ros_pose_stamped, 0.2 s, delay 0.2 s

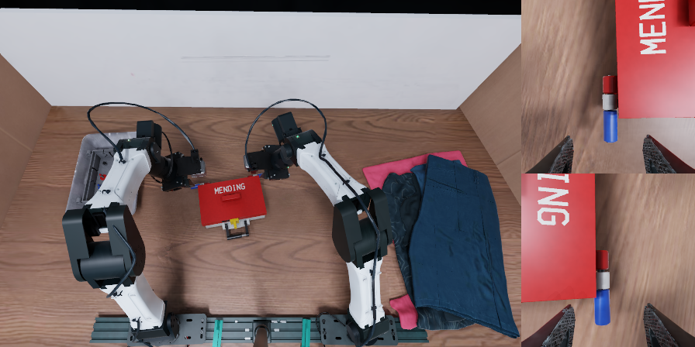R 443 5 98, 12 50 -86, 95 18 24, 41. L 404 222 112, 17 -40 -90, -98 -16 -11, 42. Camera 41 18 876, 45 -1 -89, 0 -100 1
right_pose: {position: {x: 0.4431, y: 0.0047, z: 0.0976}, orientation: {x: -0.591, y: -0.762, z: -0.242, w: 0.107}}
right_gripper: {position: 0.0413}
left_pose: {position: {x: 0.4038, y: 0.2218, z: 0.1117}, orientation: {x: 0.736, y: -0.639, z: 0.200, w: 0.098}}
left_gripper: {position: 0.0419}

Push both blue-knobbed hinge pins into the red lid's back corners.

right_pose: {position: {x: 0.4475, y: -0.0103, z: 0.1145}, orientation: {x: -0.597, y: -0.760, z: -0.246, w: 0.080}}
right_gripper: {position: 0.0417}
left_pose: {position: {x: 0.4060, y: 0.2253, z: 0.1157}, orientation: {x: 0.737, y: -0.641, z: 0.200, w: 0.084}}
left_gripper: {position: 0.0425}
